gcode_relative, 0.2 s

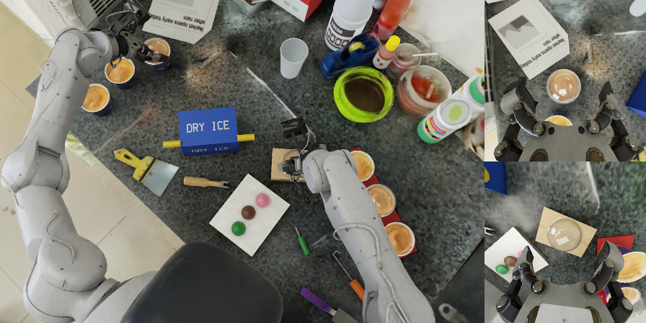R 519 21 84, 23 30 -93, 78 -62 -1, 119. L 572 554 121, 74 -20 -65, -26 -96 0, 120. Camera 182 -13 1174, 22 15 -97, 56 -83 0

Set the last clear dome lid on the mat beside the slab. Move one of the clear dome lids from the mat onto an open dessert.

T1 G91 G1 X3.7 Y-30.0 Z17.9 A0.0 B-0.2 C-2.5 S120.6
T2 G91 G1 X-3.3 Y-34.0 Z12.4 A0.9 B1.9 C-1.3 S120.2
